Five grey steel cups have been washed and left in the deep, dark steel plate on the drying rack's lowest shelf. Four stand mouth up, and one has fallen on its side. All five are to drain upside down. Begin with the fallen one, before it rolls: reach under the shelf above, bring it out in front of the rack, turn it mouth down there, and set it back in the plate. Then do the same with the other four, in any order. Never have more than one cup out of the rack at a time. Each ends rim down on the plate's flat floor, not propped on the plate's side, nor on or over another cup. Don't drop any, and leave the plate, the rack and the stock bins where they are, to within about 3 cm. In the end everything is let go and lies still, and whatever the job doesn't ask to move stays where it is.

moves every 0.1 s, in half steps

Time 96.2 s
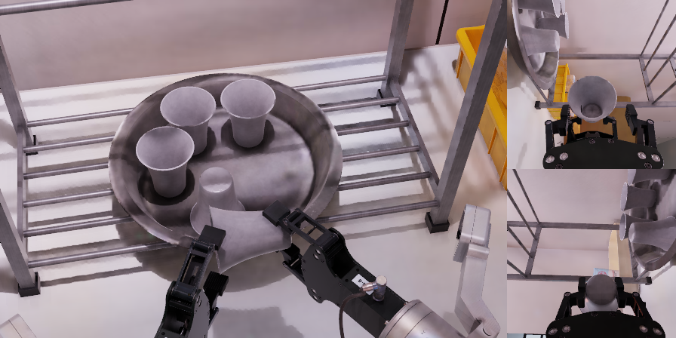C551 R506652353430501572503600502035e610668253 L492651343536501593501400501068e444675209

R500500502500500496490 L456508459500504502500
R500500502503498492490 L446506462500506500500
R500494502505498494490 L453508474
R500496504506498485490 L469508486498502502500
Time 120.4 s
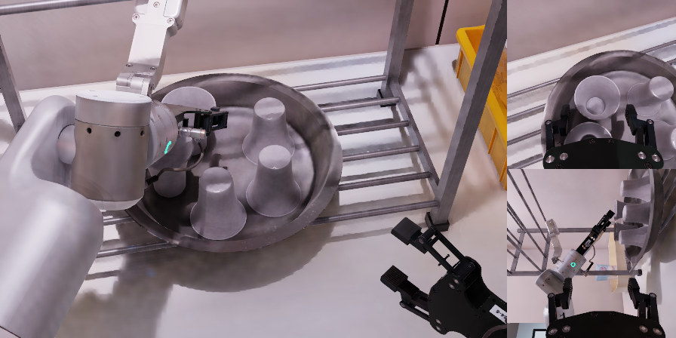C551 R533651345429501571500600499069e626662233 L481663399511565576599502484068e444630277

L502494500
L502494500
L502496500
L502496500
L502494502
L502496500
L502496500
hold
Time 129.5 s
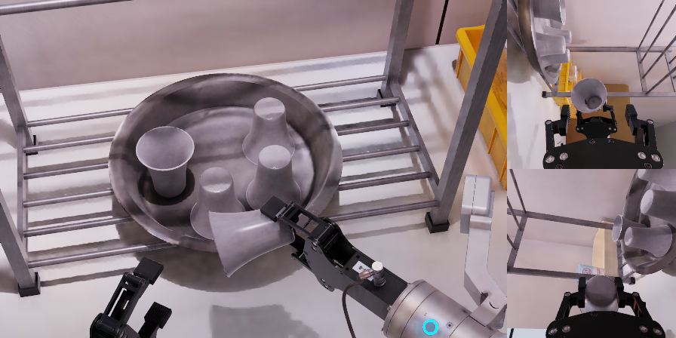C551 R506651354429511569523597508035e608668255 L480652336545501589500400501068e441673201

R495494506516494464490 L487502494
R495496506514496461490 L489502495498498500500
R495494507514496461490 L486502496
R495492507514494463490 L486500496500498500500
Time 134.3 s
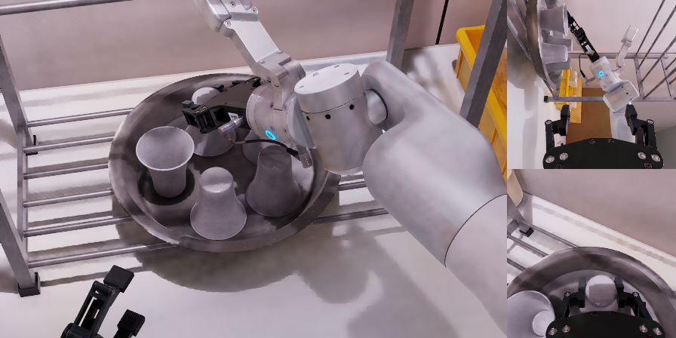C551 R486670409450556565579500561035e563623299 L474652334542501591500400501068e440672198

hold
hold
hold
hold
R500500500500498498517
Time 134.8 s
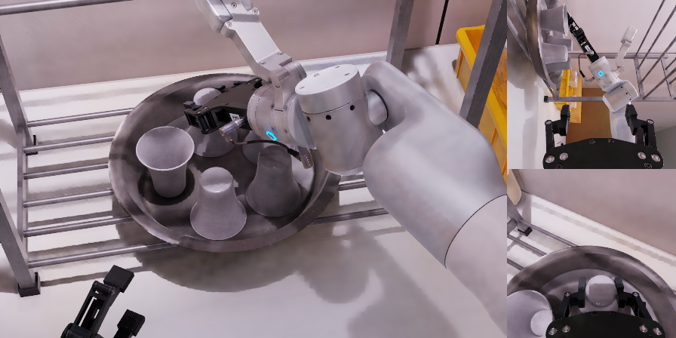C551 R487670410450557566579500561035e563623299 L474652334542501591500400501068e440672198

R500500500500498498517
R502492500500500500515
R502486498
R504464498
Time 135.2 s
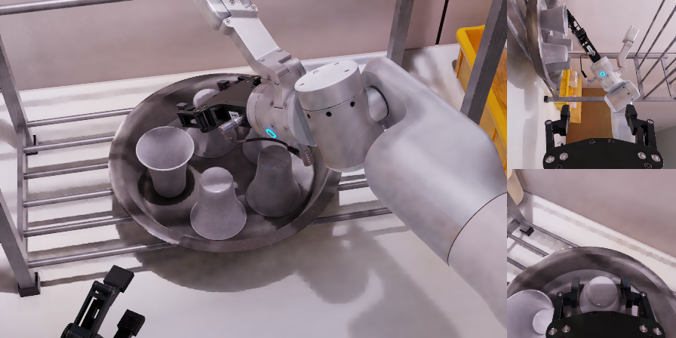C551 R487668409450557565579499561051e565622300 L474652334542501591500400501068e440672198

R504448500502502500500
R499442494504502498519
R496452481504502498519
R493470459502502500512
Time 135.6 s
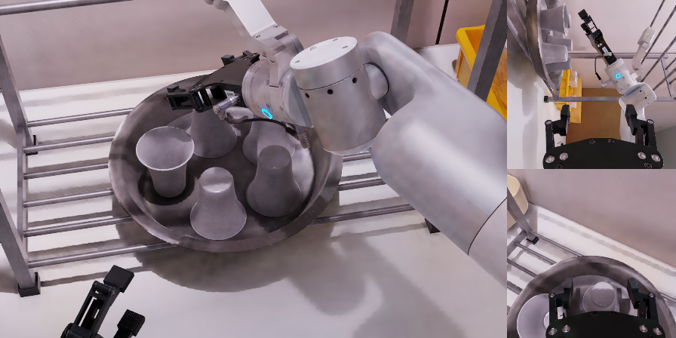C551 R486658406452556568580497560068e570622301 L474652334542501591500400501068e440672198

R493490439498502500500
R486510430496502500500
R483518438
R484522448498502502500
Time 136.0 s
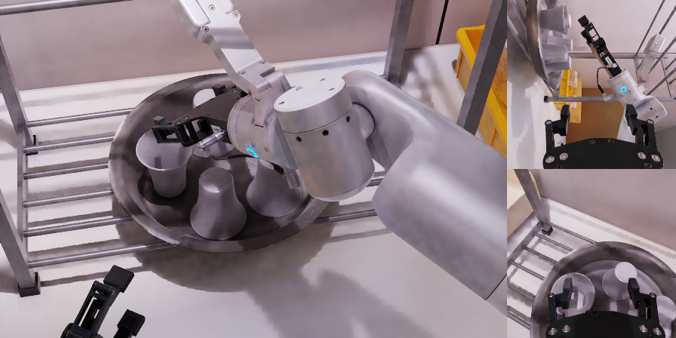C551 R484658394454556568582497558069e576630299 L474652334542501591500400501068e440672198

R490518465
R491516473
R494512481
R498512486498500500500
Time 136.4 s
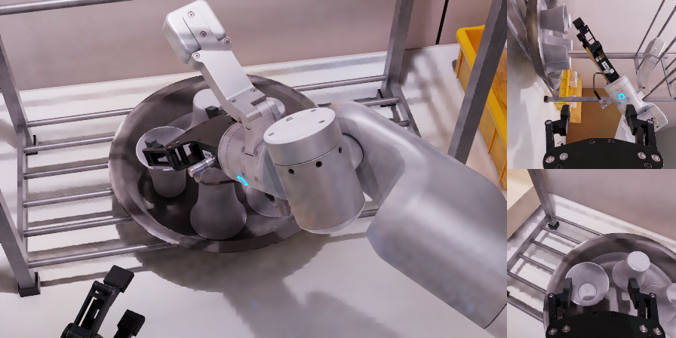C551 R482660389454556568582498557069e577633298 L474652334542501591500400501068e440672198

R497510488
R497510488498502502500
R497510488
R496510485e504500500
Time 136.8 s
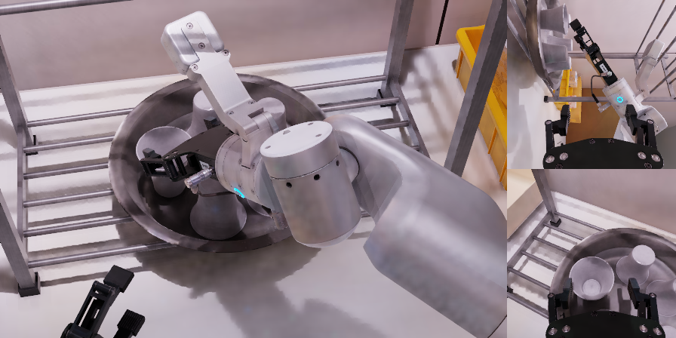C551 R481662386454557568583499556069e577635297 L474652334542501591500400501068e440672198

R495510487e504498500
R499508490500502498500
R497506492
R493510489
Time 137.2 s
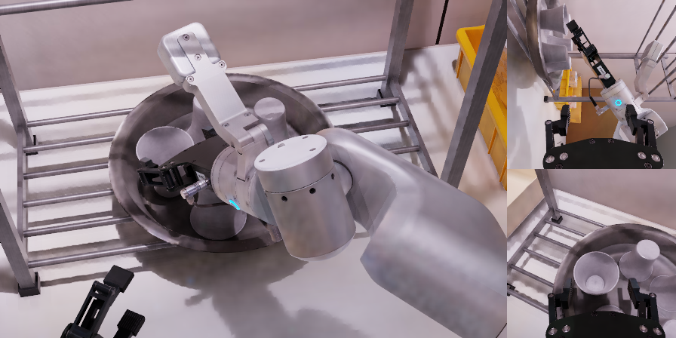C551 R481663385455557569583499555069e578636297 L474652334542501591500400501068e440672198

R497506494
R498504496
hold
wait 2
R495510506
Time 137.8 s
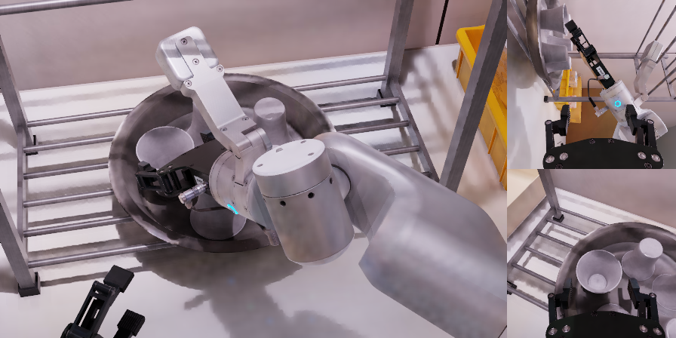C551 R480664384455557569583499556069e577636297 L474652334542501591500400501068e440672198

R490518513
R486524519
R483524522
R486522521
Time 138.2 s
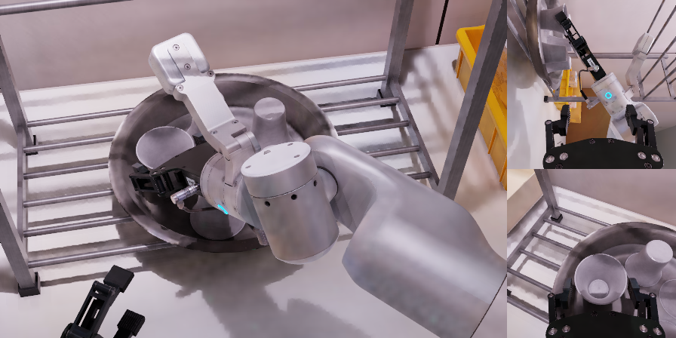C551 R477669388455557568583500556069e574635297 L474652334542501591500400501068e440672198

R488520519
R490514515
R493510511
R495504507500500500460
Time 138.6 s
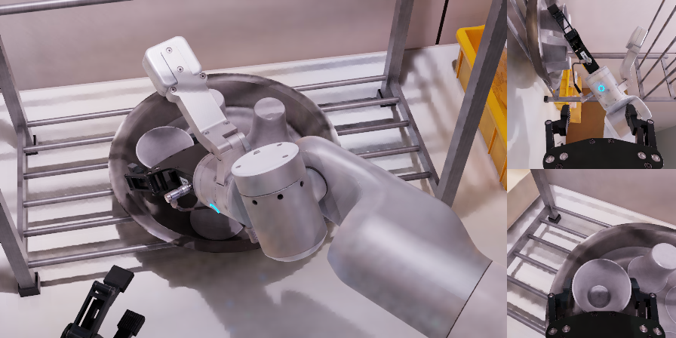C551 R476672390455557568583499556069e570634297 L474652334542501591500400501068e440672198

R498500504500500500460
R498498502500500500460
R500498502500500500460e502490504
R500490502500500500460e505488507
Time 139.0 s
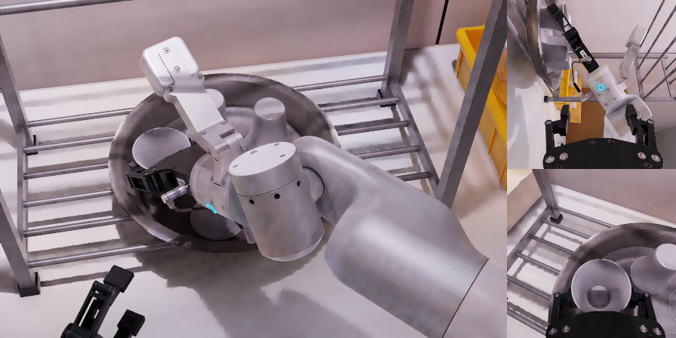C551 R475672390454557568583500556057e570634297 L474652334542501591500400501068e440672198

R504484504
R507460489497504510490
R509440475494508517490
R508458483496506514490
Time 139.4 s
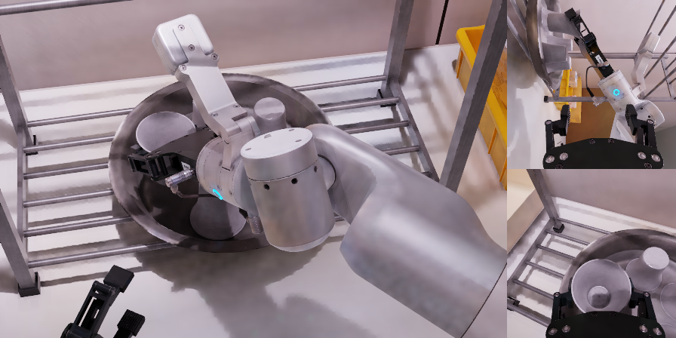C551 R477663388453555569585506552057e574634297 L474652334542501591500400501068e440672198

R511466473494506513490
R521458460490510519490
R521456458492508521490
R528466453491508523490
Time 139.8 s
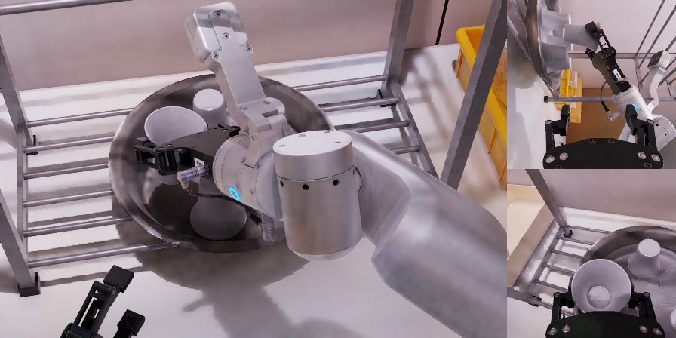C551 R481654381451553569586520546057e580640295 L474652334542501591500400501068e440672198

R536472448489512527490
R529484459490508521490
R527494461489506525490
R533494459486510533490
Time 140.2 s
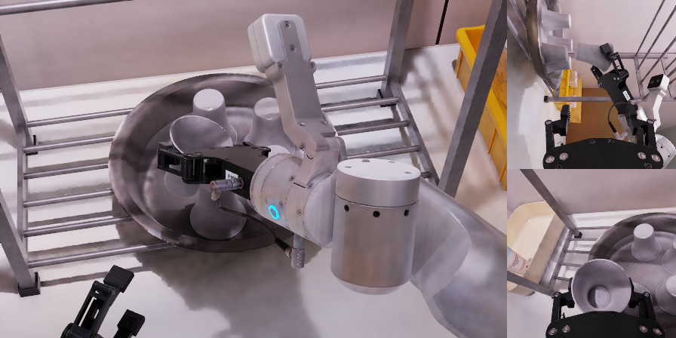C551 R487649373446548569584539538057e587648289 L474652334542501591500400501068e440672198

R533502461486508535490
R526504465486506537490
R522508468486506537490
R520508470486504537490
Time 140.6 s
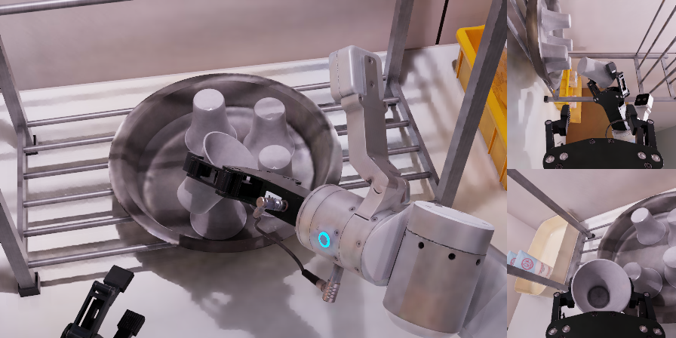C551 R493649367438538568571563530057e595657280 L474652334542501591500400501068e440672198

R519510472486504537490
R521510474486506537490
R517510474486504537490 L511500505498500500489
R517510474486504537490 L525500509498500500489
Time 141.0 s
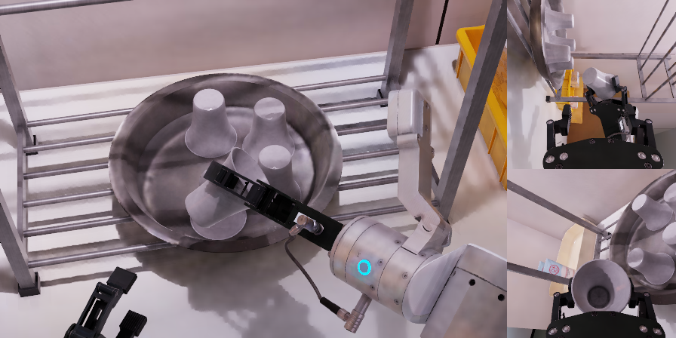C551 R497649362431526568552583521057e599664270 L476653335542502591500400502062e441672198

R517510476486504535490 L551492516502500500493
R515512476486504531490 L560492521
R510510483489502523490 L551490516
R508508483492502521490 L534492516
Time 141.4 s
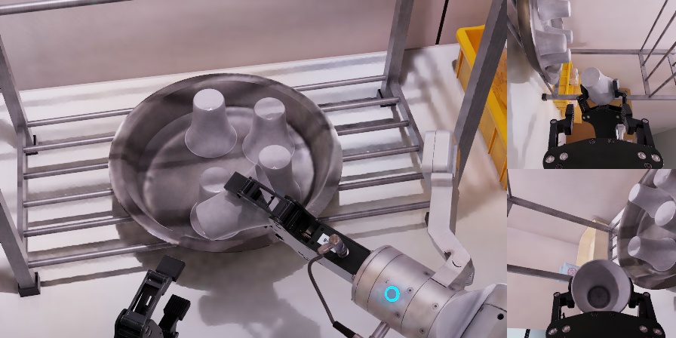C551 R500650359429517568535593514057e601668261 L485653338542502591501400502058e445674202

R510504483491504523490 L530496518
R504506486492500515490 L521494512
R501504488494500513490 L513496508
R503502488494502517490 L511498509
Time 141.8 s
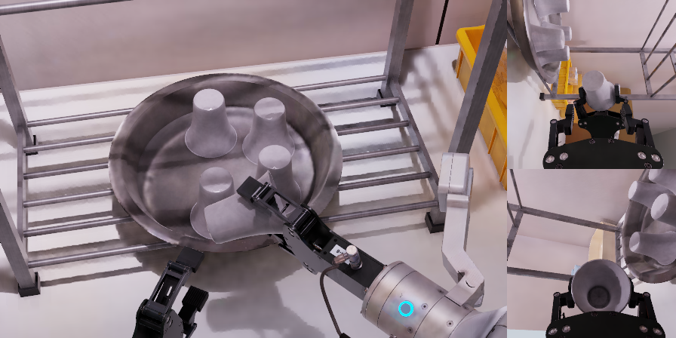C551 R502650357429511569524597509057e601670256 L489652340542502591500400502058e447675205

R504506484492502519490 L513496512
R506504485492502519490 L513496512
R506504487492502519490 L513496512
R506504487492502519490 L513496512
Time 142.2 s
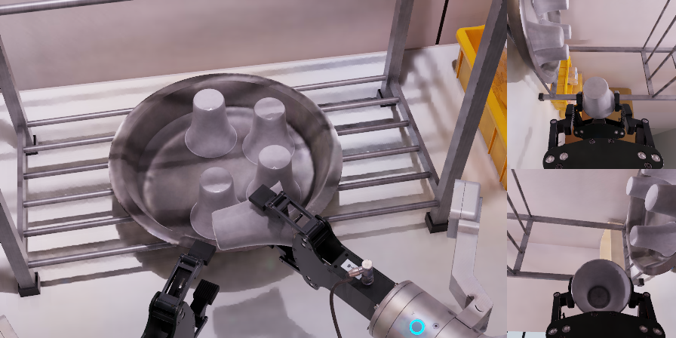C551 R504651355429505570512599504057e601672250 L491652342542502591500400502058e448676207

R506502487494502519490 L511496513
R506502487494502517490 L508498515
R503504490494500513490 L507498513
R499502492497500510490 L507496511
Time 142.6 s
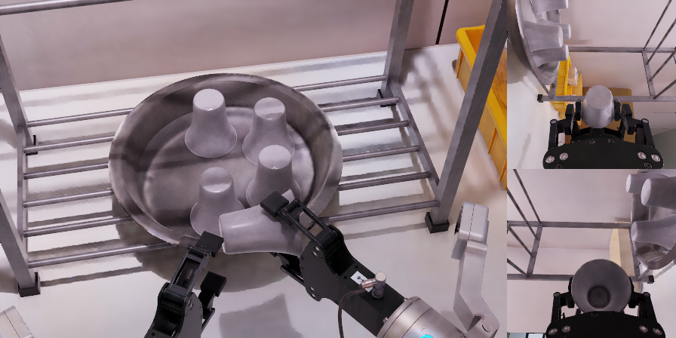C551 R505651353430500571502600502057e600674246 L493652344542502591500400502058e449676209

R498502496 L505496507
R496502498 L504496504
L502498504
L500498502
L500496502
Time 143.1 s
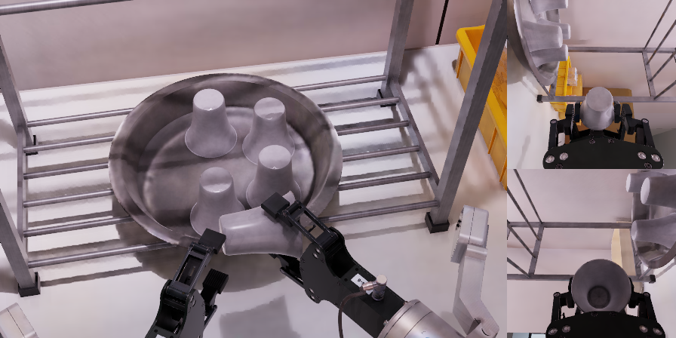C551 R505651353430499571501600501057e600674245 L493652344542502591500400502058e449677210

L502496502
hold
hold
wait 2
L505500511
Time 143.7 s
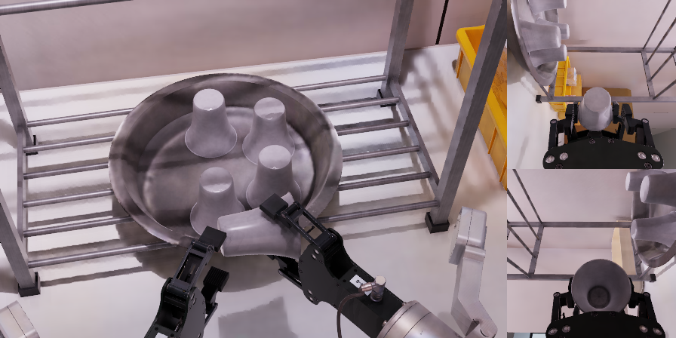C551 R505651352430499571500600501057e600674245 L493652344542501591500400501058e450677211

L510500521
L513496528
L515496530
L513496524
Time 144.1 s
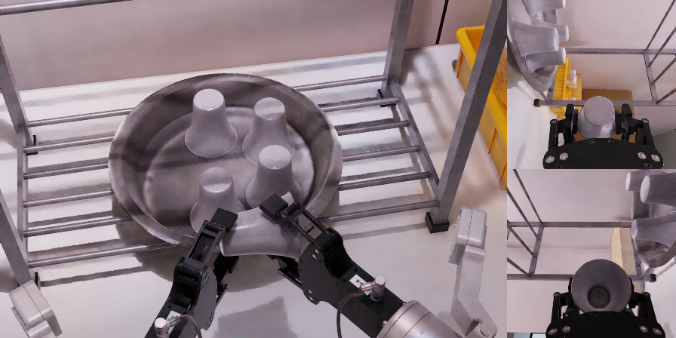C551 R505651353430499571500600501057e600674245 L496652350542502591500400502058e451677216

L510498517
L505500511500500500460
L501498506500500500460
L500498502500500500460
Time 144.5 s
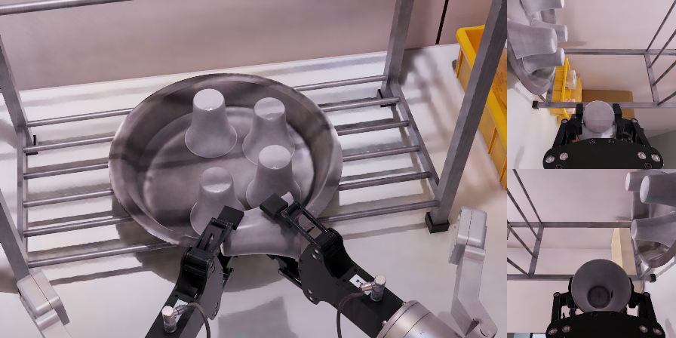C551 R505651353430499571500600501057e600674245 L497652352542502591500400502035e452677218

L500500500500500500465
R500500498500500500514 L500500500500500500465
R502500498500500500513 L500500500500500500465
R511500489500500500511
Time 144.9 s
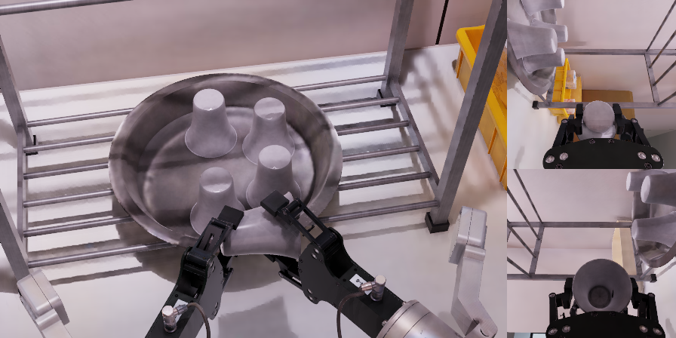C551 R505651352430499571500600501068e601674244 L497652352542502591500400502035e452677218

R520502480
R540504470
R555504462
R550506465
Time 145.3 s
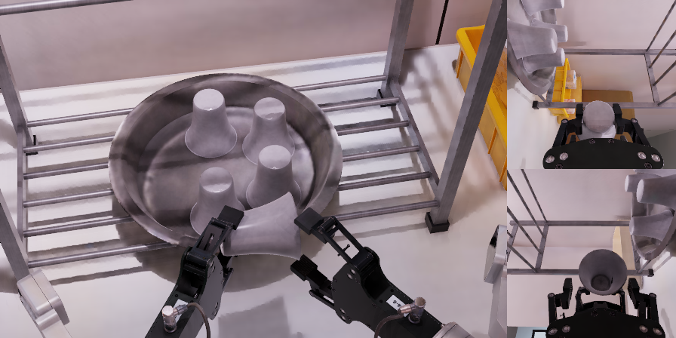C551 R513650346430499571499600501069e607672238 L497652352542502591500400502035e452677219

R555508476 L498500500500500504490
R567506481 L498500502499500508490
R551506490 L498496502499500506490
R533506496 L498496504498502516490
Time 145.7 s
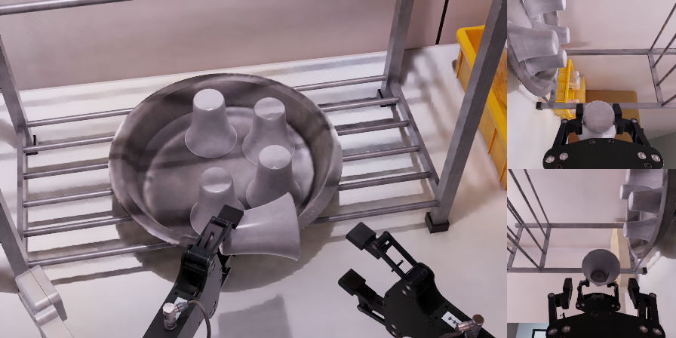C551 R523651343430499571500600501069e615669232 L496652352542505591505400503035e451676220

R524502499498498498500 L493498505499504528490
R522502501 L491494507500504536490
R518504502 L491496509497504540490
R516504502 L491492509497504540490
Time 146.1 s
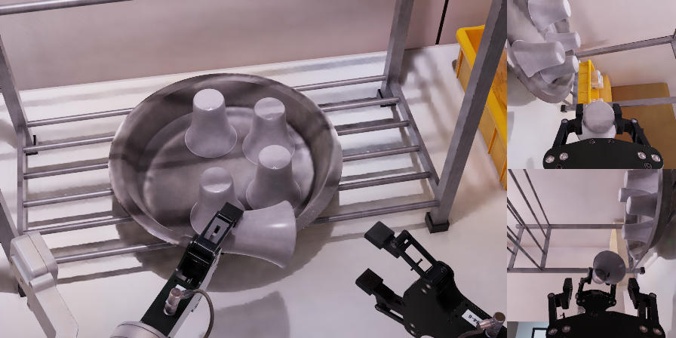C551 R527651344429500571500600500069e618668231 L495653354542518589531405505035e445674226

R516504502 L489490511499504540490
R516504502 L489492511499504540490
R516506502 L489492511498504538490
R516506504 L489492511498504538490
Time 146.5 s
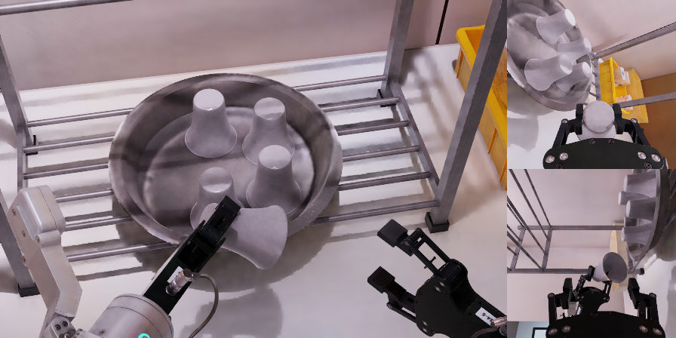C551 R530651344429500571500600501069e619667231 L493653356537532587556417506035e439669234

R516506504 L487492511499504540490
R514504504 L486494513497504540490
R512504501 L486496515497504540490
R508504501 L486494515499504540490
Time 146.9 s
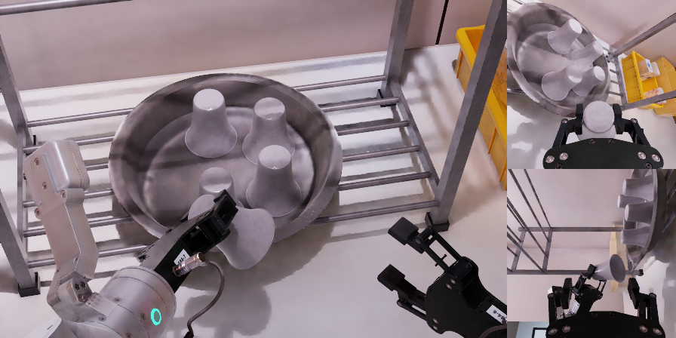C551 R532651345429500571500600501069e620666230 L491653358529543585577437505035e436664242

R504504500 L484494514497502540490
R502504500 L484494516498502538490
R502504500 L484492518500504538490
R502504500 L482494520498504538490
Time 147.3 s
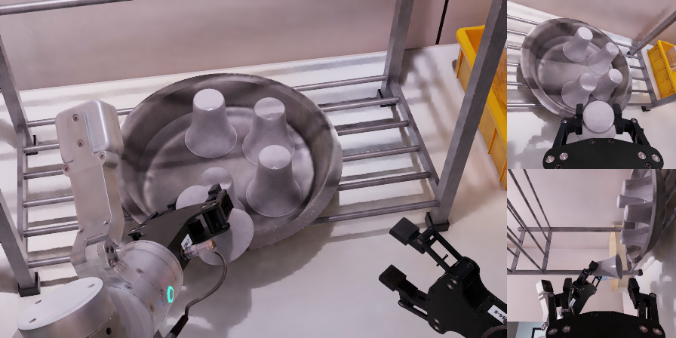C551 R532651345429500571500600500069e620666230 L488653361518552584592461504035e434658250

L479494522498504538490
L476494534499506540490
L471494541499506540490
L466494552501506524490
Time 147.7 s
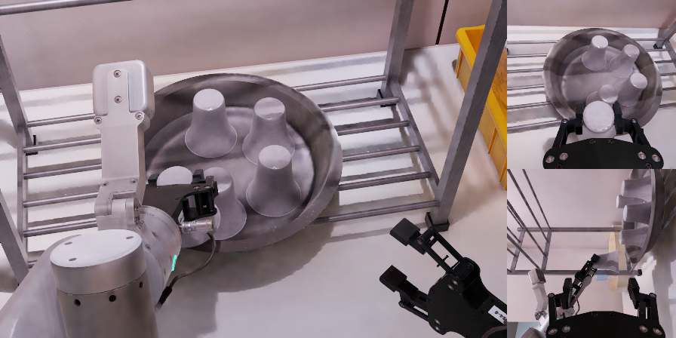C551 R532651345429500571500600500069e620666230 L483653368508556582599487500035e433650258

L465496562503506508490
L460500554502504504490
L468506555500504504490
L475514564499504506490
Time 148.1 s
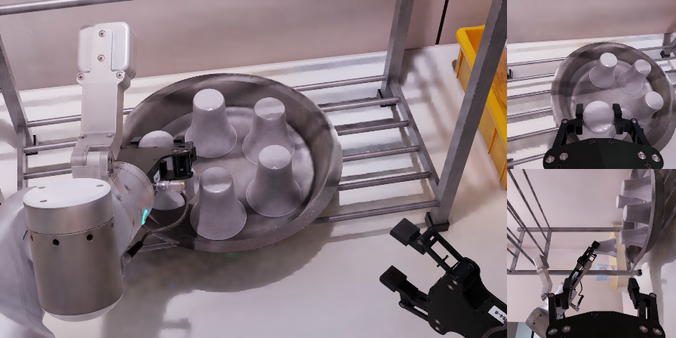C551 R532651345429500571500600500069e620666230 L477654379510556582599490495035e432644262

L482512548
L495520544499502506490
Re493504495 L503534547499504508490
Re493506495 L503534541499504508490
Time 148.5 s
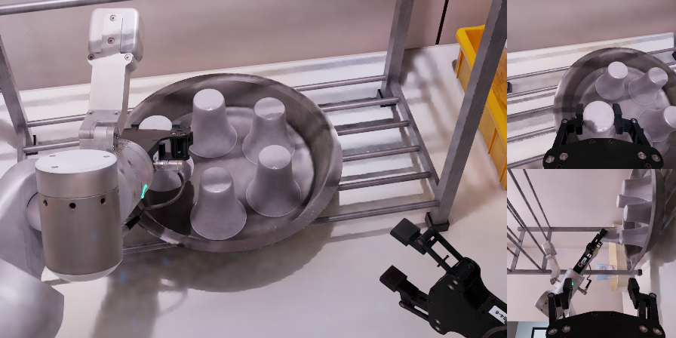C551 R532651345429500571500600500069e620666230 L476658388509557582600494493035e434641266

L505528531499502508490
L505526523499502506490
L507518513
L499512508500500504490
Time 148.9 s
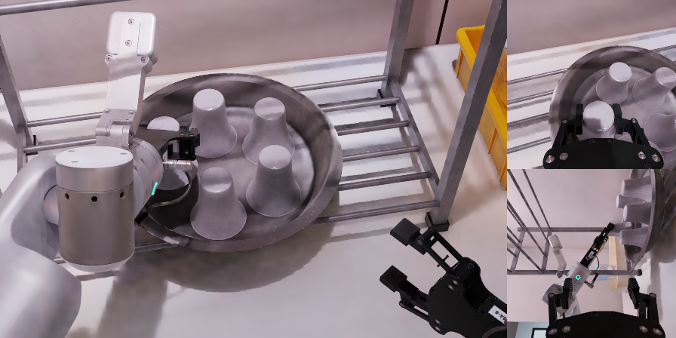C551 R532651345429500571500600500069e620667230 L477664393509558581600498491035e437639269

L501510508
L503510508
L501512506
L501512506502500502490
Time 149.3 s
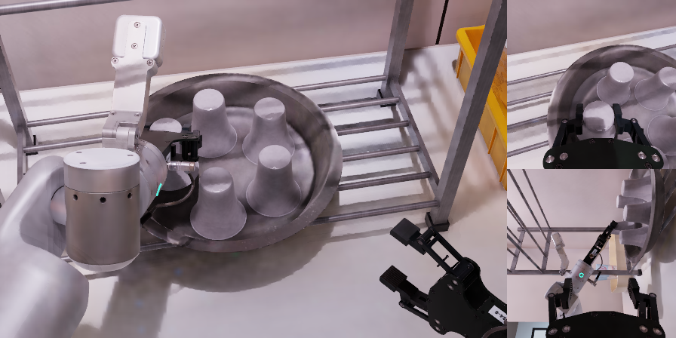C551 R532651345429500571500600500069e619667230 L478666394508557582600499491035e438639270

L501514506
L502516504
L502516502498500502490
L502516500
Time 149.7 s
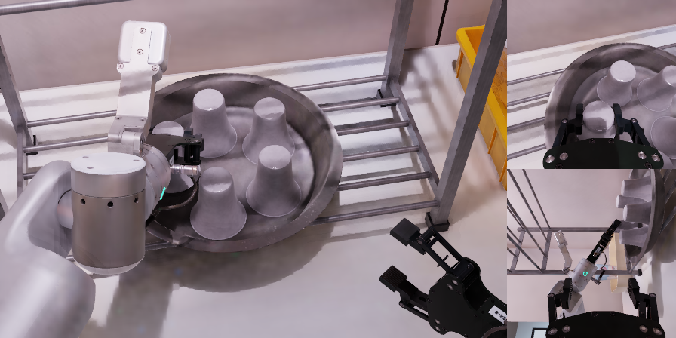C551 R532651345429500571500600500069e619667230 L478669395508557582600500491035e439639270

L502512500
L498508502
L498506500
hold
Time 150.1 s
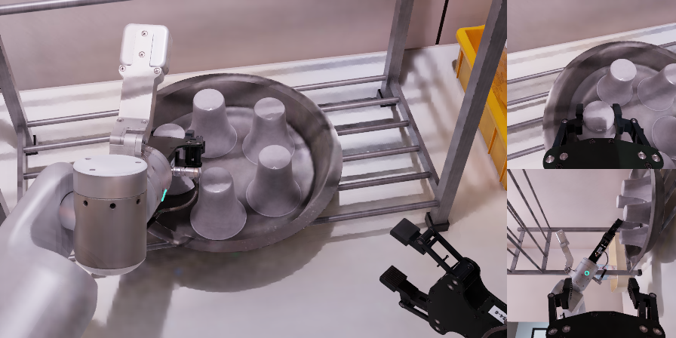C551 R532651345429500571500600500069e619667230 L478670395508557581600500491035e439639270

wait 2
L500506500
L500510500
L500510498500500500516
L500510498500500500516
L498502496500500500514
